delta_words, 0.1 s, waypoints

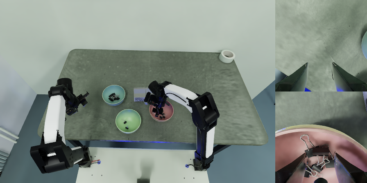R 142 889 466, 1 100 -1, 34 1 94, 39. L -301 759 408, 1 97 24, 76 -16 63, 35. Camera 922, 1 83 56, 100 -1 0

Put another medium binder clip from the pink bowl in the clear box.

R left 2 down 6 away 2 cw 1 open 1 L right 0 tipaway 0 close 1
